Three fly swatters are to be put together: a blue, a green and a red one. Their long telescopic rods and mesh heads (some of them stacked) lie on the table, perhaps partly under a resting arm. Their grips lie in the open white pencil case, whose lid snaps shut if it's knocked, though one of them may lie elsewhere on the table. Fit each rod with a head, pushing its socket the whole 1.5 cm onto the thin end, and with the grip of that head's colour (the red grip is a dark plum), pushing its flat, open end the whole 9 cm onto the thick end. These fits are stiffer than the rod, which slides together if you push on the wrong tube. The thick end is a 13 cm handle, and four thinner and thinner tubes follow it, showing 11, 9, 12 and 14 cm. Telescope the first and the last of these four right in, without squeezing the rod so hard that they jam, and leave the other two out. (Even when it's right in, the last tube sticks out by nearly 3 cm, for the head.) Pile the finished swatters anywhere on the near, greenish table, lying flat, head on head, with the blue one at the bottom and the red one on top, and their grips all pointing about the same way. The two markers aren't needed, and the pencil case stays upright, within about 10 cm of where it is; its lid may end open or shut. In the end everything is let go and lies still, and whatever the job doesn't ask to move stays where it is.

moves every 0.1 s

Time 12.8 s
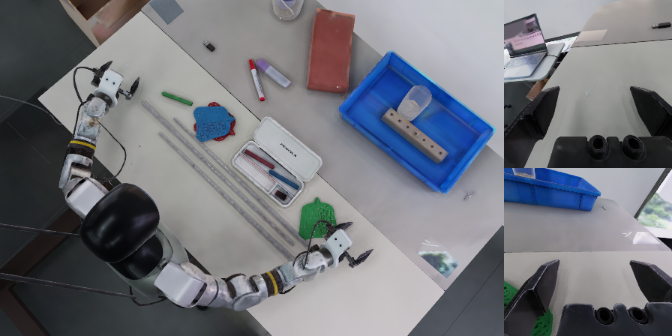C575 R579851294584532545553477418082e500824255 L420849411534534588587523457081e396826326

R497485497500500500460 L502491499499501500500
R494471495500500500460 L505481498
R487468497500497501460 L518483492495505503500
R483472502500494501467 L529490487493509506500
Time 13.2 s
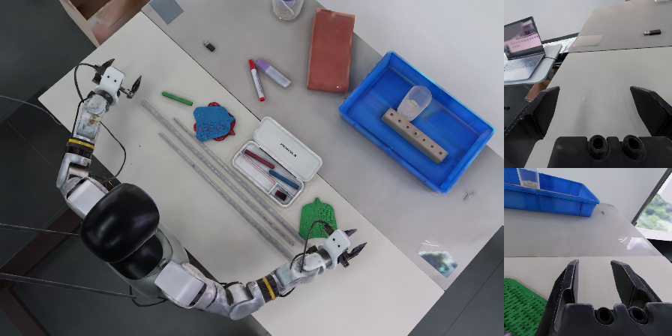C575 R575843293582533546555476420030e498824250 L424844410537537585585523453081e395825326

R484482504500493501479 L528498487492509506500
R480490507500490502492 L531502485491509506500
R474496509500488503500 L534502484491510506500
R472498510499487503500 L534502483491510506500
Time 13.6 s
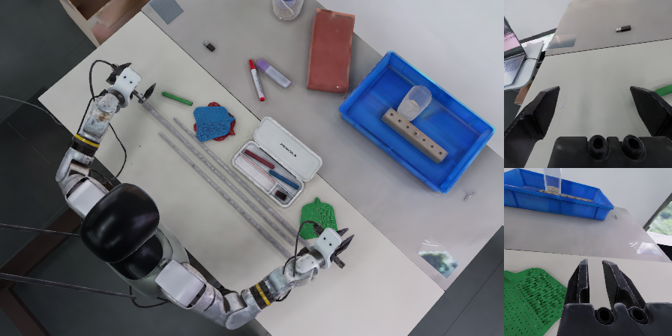C575 R567840295575535556565476428016e495824245 L435844405544548576577524441081e395823329

R470498513499486502500 L535503483491510507500
R469499513499485502500 L536504482490511507500
R471500512499485503500 L534504483490510507500
R471500512498485503500 L533505482490510508500
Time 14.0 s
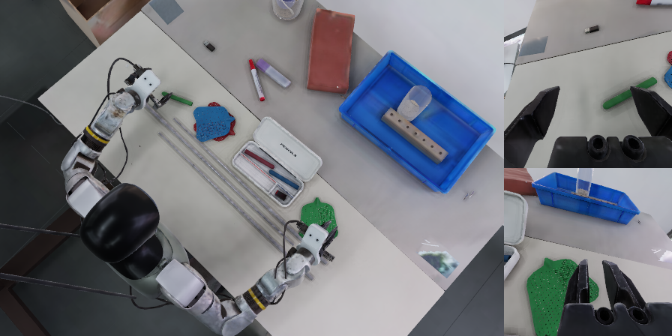C575 R557840300562538568578477442016e493824241 L448844399549559564566522429081e399821335

R469500512498485503500 L534505481490511508500
R470501511498486503500 L531504483490510508500
R470501511498486503500 L531506482490510508500
R469502511498485503500 L532507483489510508500
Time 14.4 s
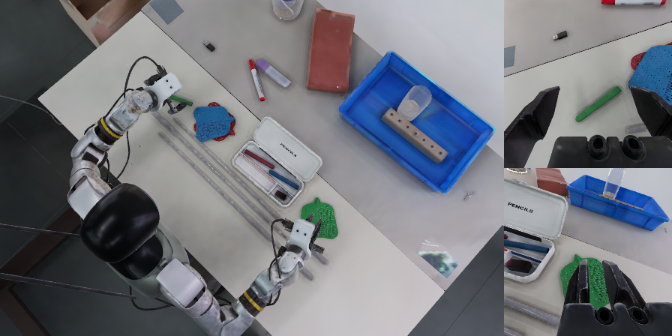C575 R546840305548541578588478458016e492823238 L461844392552569550554519418081e406818341

R470502510498486503500 L530507484490509508500
R469501511499486503500 L531508483490510508500
R468501511499485504500 L532508482489510509500
R470501510498486504500 L530507483490509508500
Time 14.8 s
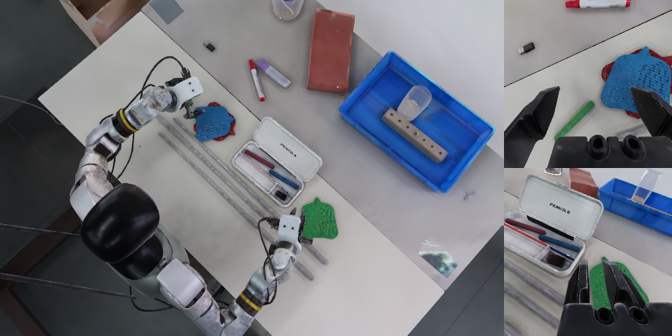C575 R535841309531544584595480476016e492822236 L474845386552578535541514410081e416813347

R470501510498486503500 L530507483490509508500
R468502511498485503500 L532507482489510508500
R470503510498486503500 L531505484490510508500
R469502511498485504500 L531505485491510508500
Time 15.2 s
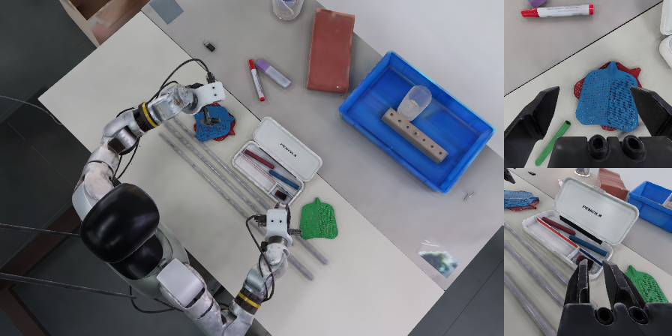C575 R524841313514547587598483494016e493821236 L486846379549585518527504404081e429807349

R467500513498484504500 L532504486491510509500
R471500511498486503500 L527504489493508508500
R468502510498485503500 L511504497497503506500
R465502512498484504500 L500503502
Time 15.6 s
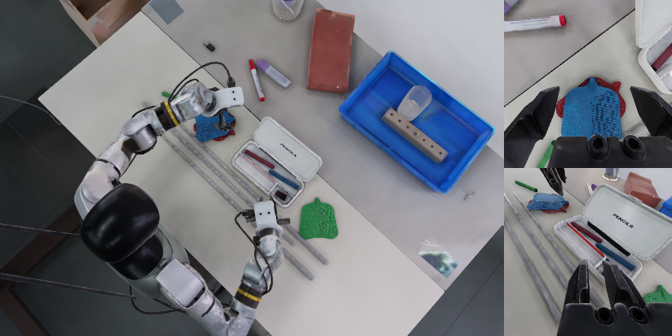C575 R513841318495549587598486513016e495821238 L493848375543590506519498402081e440801348

R472501510498487503500 L500498503
R470503510497486503500 L502496502
R467504511497484504500 L502496502
R472504509497486503500 L502496502
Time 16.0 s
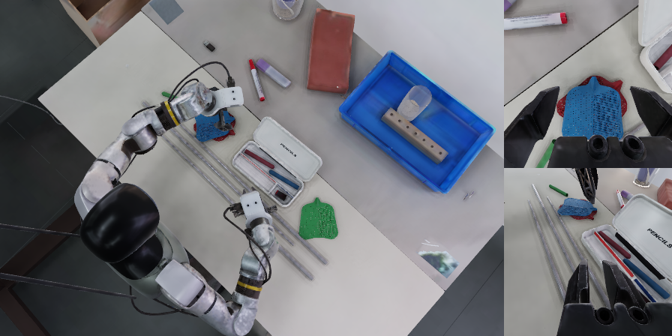C575 R503841322479550584595489530016e498821241 L493848375543590507519498402081e440801348

R472507509497487503500 L502497501
R469511510497486504500 L502497501
R473509510497487503500 L501498501
R472512510497487503500
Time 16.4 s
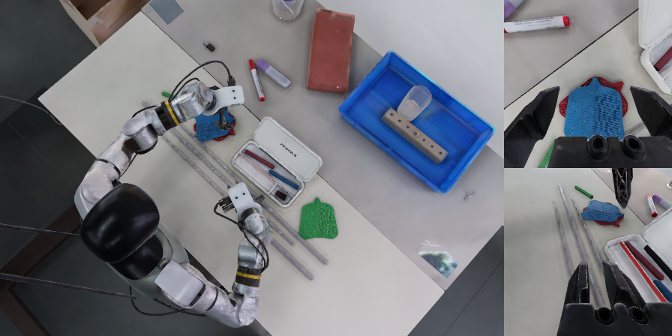C575 R492844326462552576587493549016e499822247 L494847376543590508519499402081e440800348

R472512510498487503500
R472513510498487503500
R483509506498492502500
R487508505498494502500
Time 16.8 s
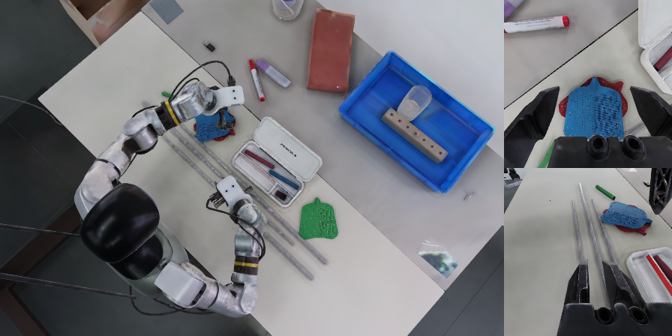C575 R483847329450553569579496561016e500823253 L494847375543590508519499402081e440800347

R488506505499494502500
R487506506499494502500
R489505505499495502500
R491504505500496502500
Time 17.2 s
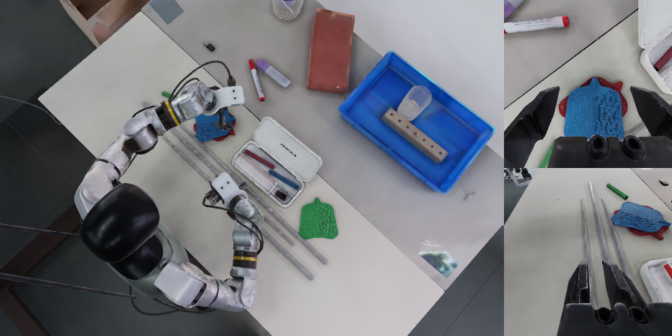C575 R479849330444553564575498566016e499824256 L494847375543590508519499402081e440800347

R492503505500497502500
R493502505500497501500
R493502504500497501500
R493502504500497501500
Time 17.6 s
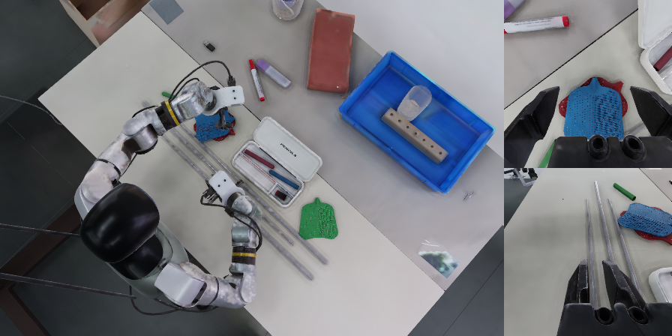C575 R477851331442553562572499569016e499824258 L494847375543590508519499402081e441800347

R495501503
R498499503
R500498502
R500498503
R500498503
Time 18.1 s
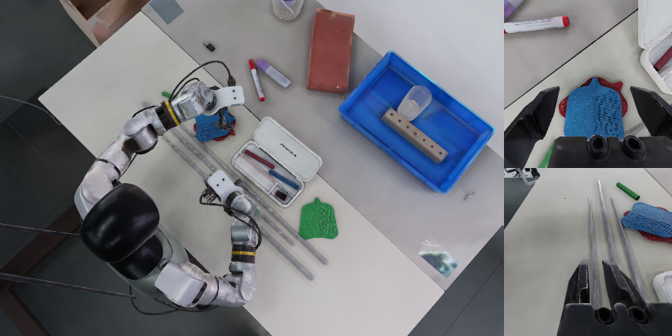C575 R476851332440553560571499571016e499824259 L494847375543590508519499402081e441800347

R500498503
R500498502
hold
hold
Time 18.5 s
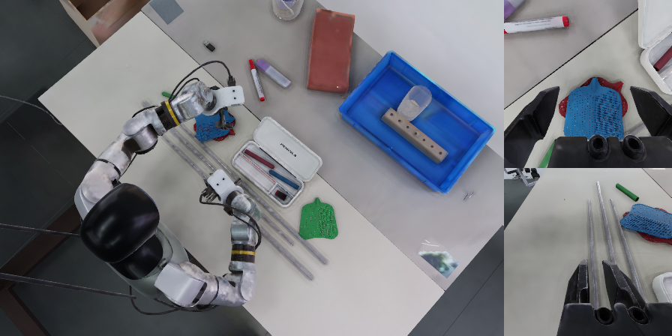C575 R476851332440553561571499570016e499825259 L494847375543590508519499402081e441800347

hold
hold
hold
R497505503500499501500 L500506499500501500460
R493509505 L501511499500501500460
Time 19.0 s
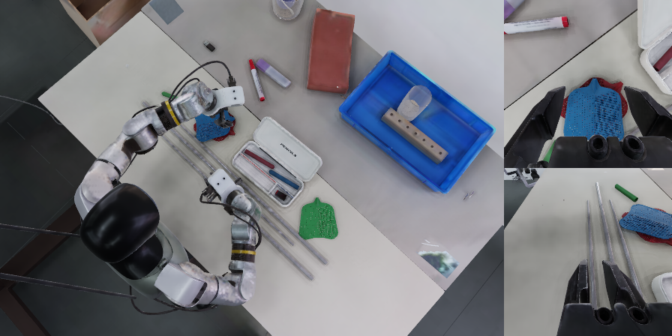C575 R475851333440551561571500571016e499825260 L494848375543590507518499402058e441800347

R492514506500498500500 L500516499500501500460
R493515505 L499518500499501500478
R495515503 L499517500499501500491
R497513501499499499500 L499515500
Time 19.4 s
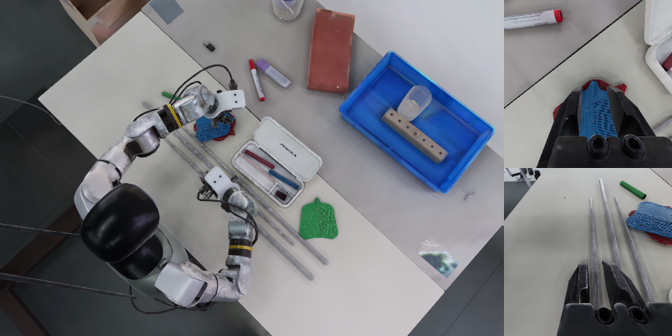C575 R473855335438551560570500572016e497826263 L495853375544590506516499401027e442802346

R499509500 L498512500
R499508500 L498510500
R499507499 L498510501
R499508499 L498510500
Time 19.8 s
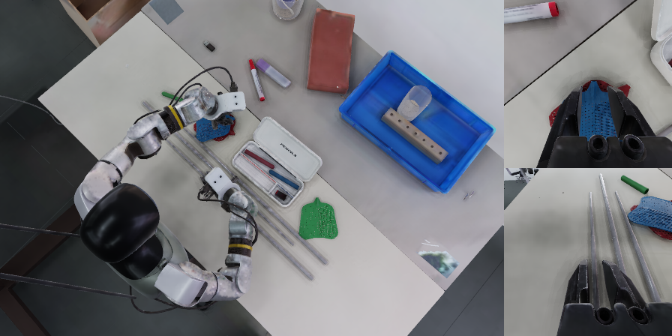C575 R473858335438551559569500572016e496826263 L495856375544590506516498401027e443803345

R498508499 L497510500
R499511499 L498510500
R499511498 L499509500
R500511496497500498500 L498506500
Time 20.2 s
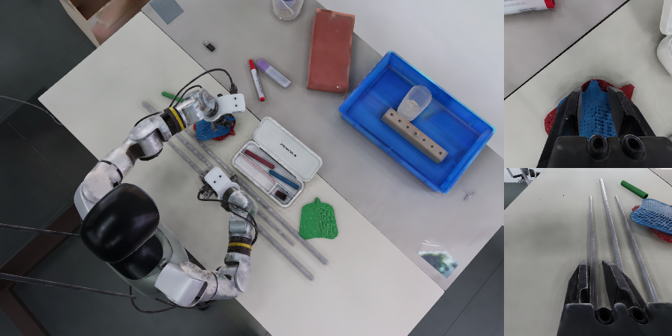C575 R472858336437549561569498573016e496827264 L494859375544590505516498401027e443803344

R501511495497500498500 L498502501
R501510495496500498500 L498502500
R501510495496500499500 L498503500
R501510494496500499500 L498503500
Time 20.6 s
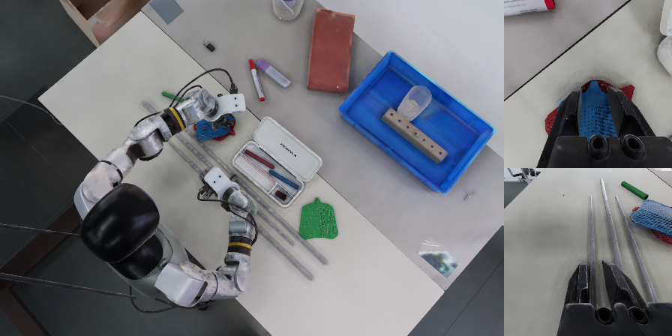C575 R472858336437549560568497573016e496827264 L495859375544590506516498401027e443803344

R500510495496500499500 L498502501
R500509495496501499500 L498502500
R501509495496501499500 L498502500
R500509495496501499500 L498502500
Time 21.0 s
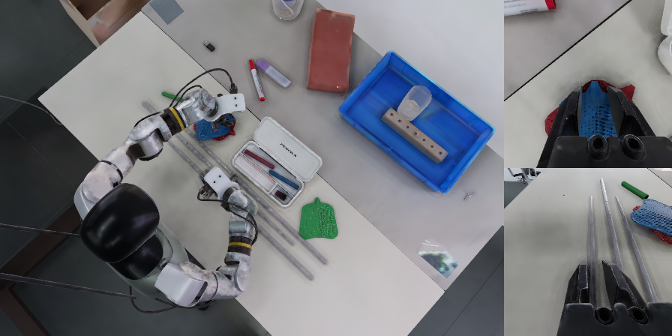C575 R472858336437549560568497573016e496827264 L495859375544590506516498401027e443803344

R500509495496500499500 L498502500
R500509495496500499500 L498502500
R501509495496501499500 L498502500
R501510494496501499500 L499502500
R500509495496501499500
R501509495496501499500 L498501500
R500509495496500499500
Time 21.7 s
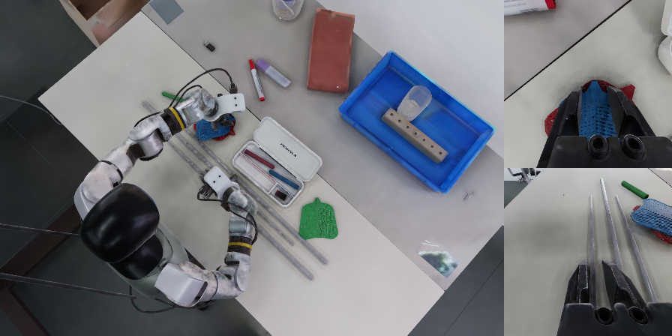C575 R472858336437549560568497573016e496827264 L495859375544589506516498401027e443803344

R500509494496500499500
R501510494496500499500
R501509495497501499500
R501504495497501499500 L497501499
R501499495496501499500 L494501499
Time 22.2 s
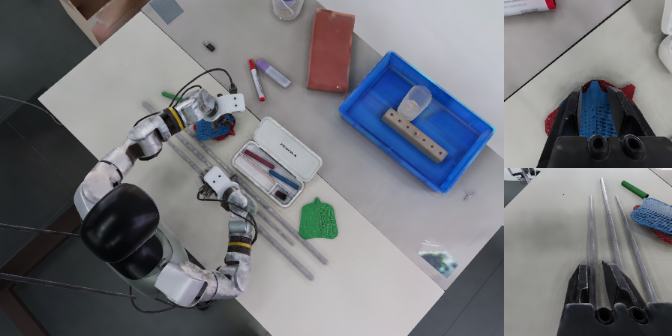C575 R472858336438550560569498573016e496827264 L494859375545589506516499401027e443804345

R500499494496500500490 L495501499
R500500495498500500490 L497501499
R499501497 L499501499
R499501498
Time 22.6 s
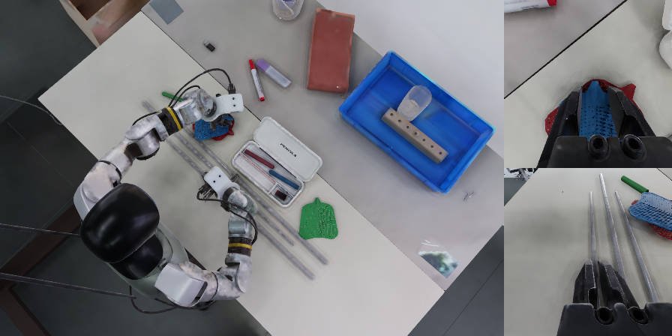C575 R473858335439552560569499572006e496826264 L493859375544589506516499401027e441805345

R499501498
R499501498
R499496496500500501506 L499501499500500500481
R500492495 L499501499500500500481
R501490484501501501500 L498493501501500500490
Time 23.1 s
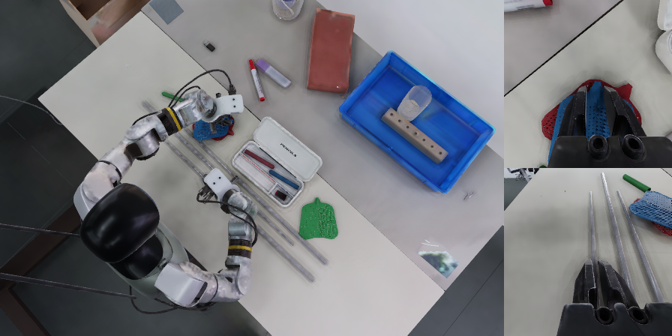C575 R473857333439553559569500572006e496826261 L493859374544590505516498401017e440805346

R502489475503501502500 L497485502501500500492
R502488467505501503500 L491481498501505500492
R502485467506501503500 L490478493501511498492
R501486480506500502500 L483481488501517497490
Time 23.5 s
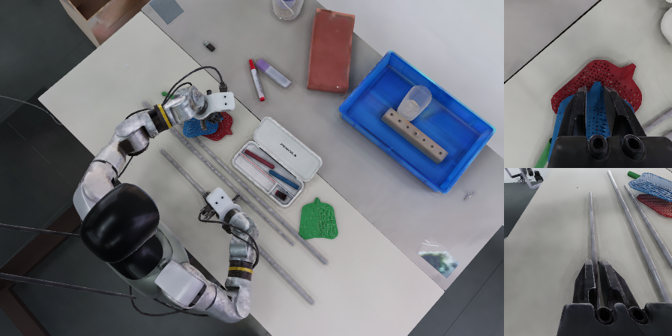C575 R474856320439551561571502570006e496825249 L485856375540592504513499401017e433806348

R499488494505500501500 L477485485501520497490
R499492501504499501500 L483487485501519497490
R499495501 L485486484501520496490
R500496501 L481487485501521496490
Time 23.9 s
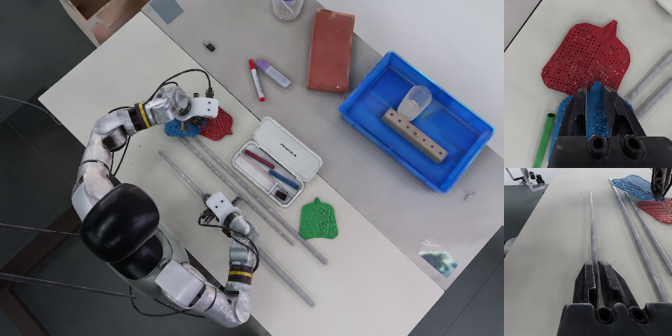C575 R474854319438548562571500571006e496824247 L473855371538592497494499400017e420806351

R501497501 L480489488501518497490
R501498501 L482488486501520496490
L478488487501521496490
L479488489501518496490
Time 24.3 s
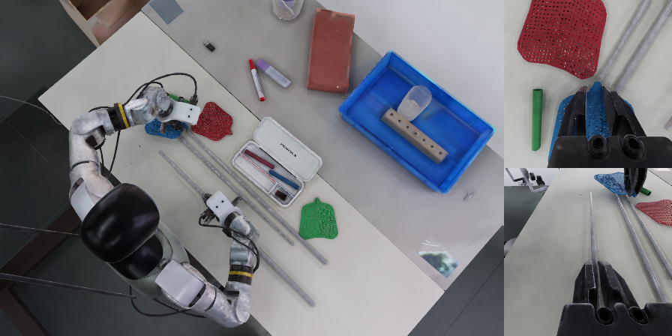C575 R474854319438548562571500571006e496824247 L460855367535593489475498403017e408803350

L481487488501519495490
L478486488501520495490
L481487491501518496490
L481486490501519495490
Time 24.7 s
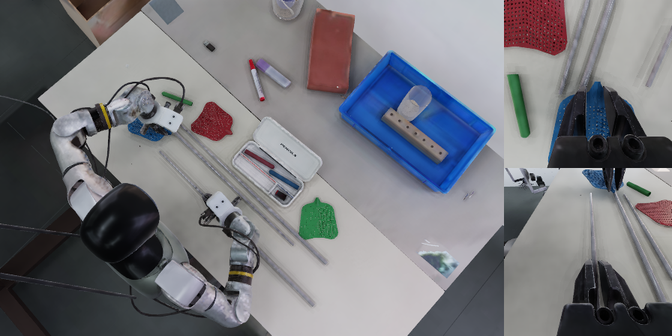C575 R474854320438547562571500571006e496824247 L449854363531593482457497410017e398799348

L478487491501519496490
L478488492501518496490
L486488492501517495490
L488489492502515495490
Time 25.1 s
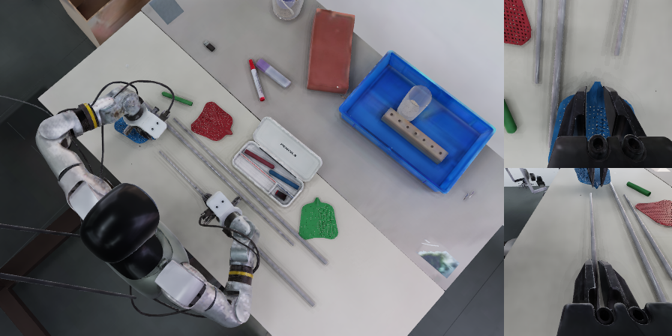C575 R474854320438547562570500571006e496824247 L438853360527593476441496419017e392795345

L489490494502512496490
L493490495502511496490
L500491498501507496490
L506492497501505496490
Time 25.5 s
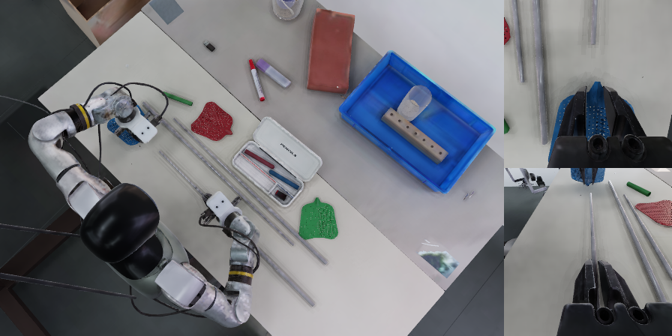C575 R474854320438547562570500571006e496824247 L434853357525593474434496425017e390792344

L510493496501503496490
L510494494501503496490
L510495495501502497490
L509495495501502497490
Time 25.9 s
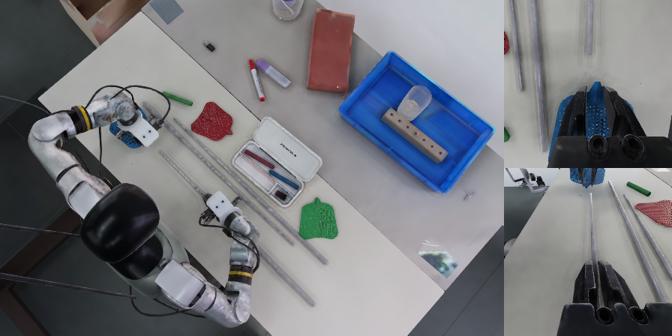C575 R474854320438547562570500571006e496824247 L435853355525593473433497426017e390793344

L509495497502502497490
L509495497502502497490
L507495499501502498490
L506495500
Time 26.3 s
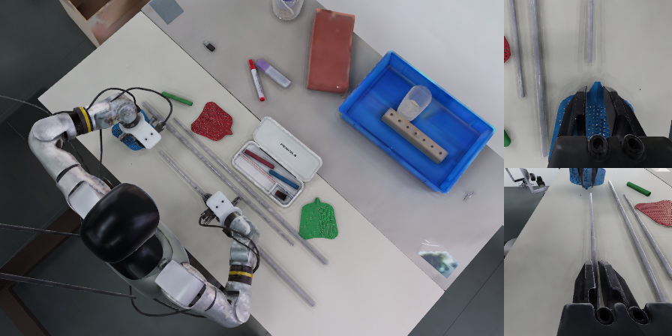C575 R474854320438547562570500571006e496824247 L437853354526593473432497426017e390793344

L505495501
L504495502
L504494502502501498490
L504494502502501498490
L504495502
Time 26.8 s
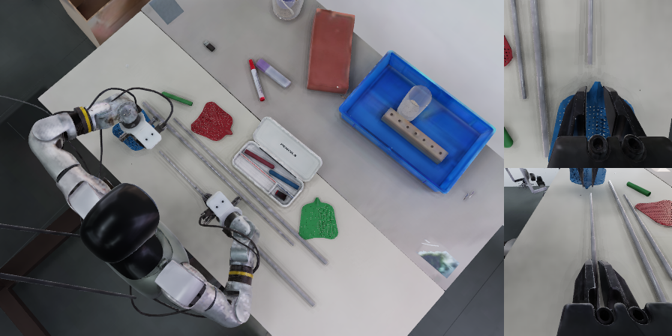C575 R474854320438547562570500571006e496824247 L437852354526593473432498427017e390793344

L503497502
L502498502
L501498501
hold
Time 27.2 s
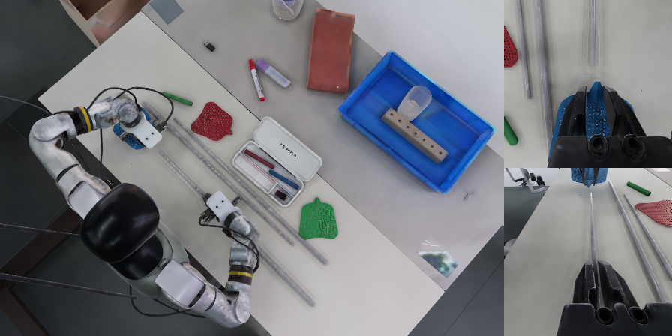C575 R474854320438547562570500571006e496824247 L438852354527593474432499427017e390793344

hold
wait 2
L504505498
L508508497
L509509497
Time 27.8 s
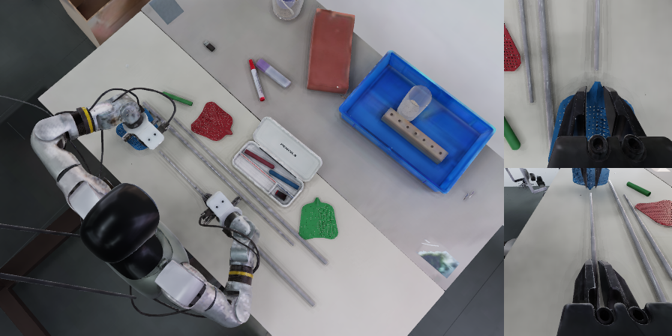C575 R474854320438547562570500571006e496824247 L440853354528593474431500427017e391794344

L505506496
L504502496
L503501495
L504502494
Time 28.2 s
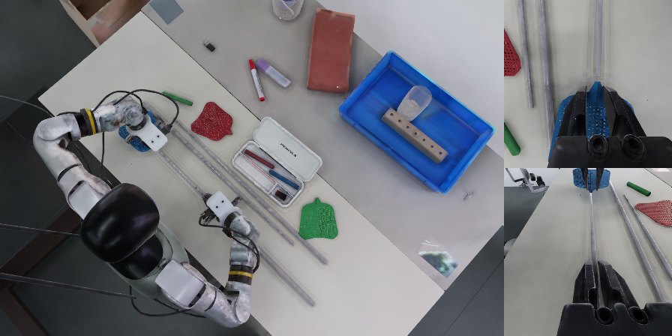C575 R474854320438547562570500571006e496824247 L441853353527593474432500427017e391795345

L504502494
L505501494
L504501495
L504502494
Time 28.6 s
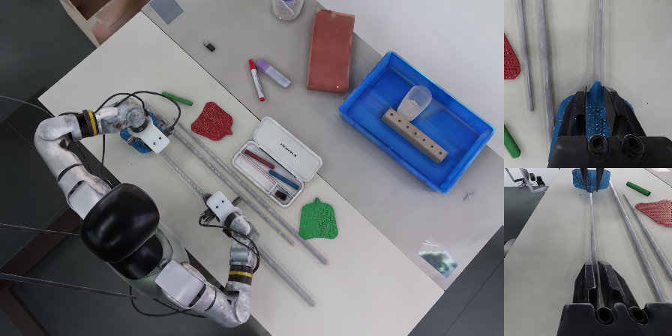C575 R474854320438547562571500571006e496824247 L442853352526593475432500427017e392796345

L503502494494498495490
L503502495489496490490
L503501496490496490490
L504499500496498494490
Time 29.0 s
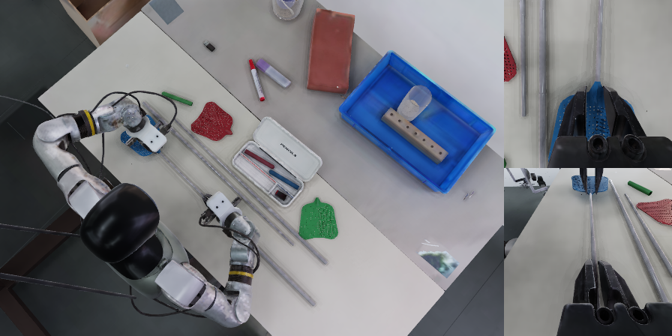C575 R474854319437548562570500571006e496824247 L443854350534589469434498425017e391797344

L503499499
L502499499
L502499499
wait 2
R493501506 L506502494
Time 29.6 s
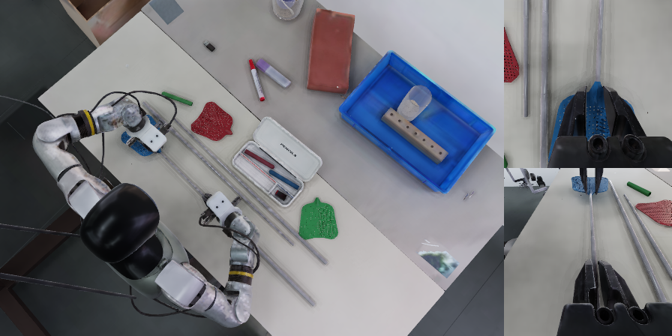C575 R474854320438547562570500571006e496825247 L443854350535588469435499424017e391797344

R487503512499500499500 L511504489499500499490
R482505516 L514506485
R482505516 L514507484498501499490
R483506515498500498500 L513507485
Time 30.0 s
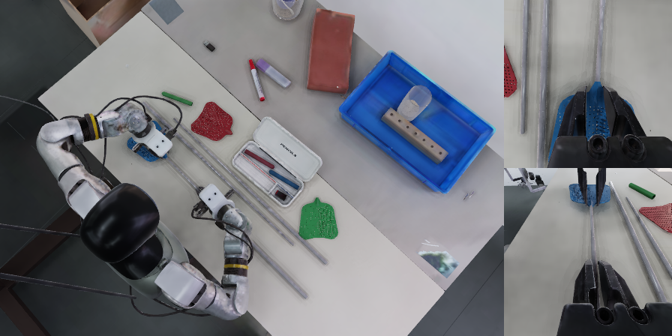C575 R469855325438548562571500571006e495827252 L448856346537587468436499423017e392800344

R485506513 L512506486
R488505510 L509505488
R490505508 L508504490
R492504506 L507503491
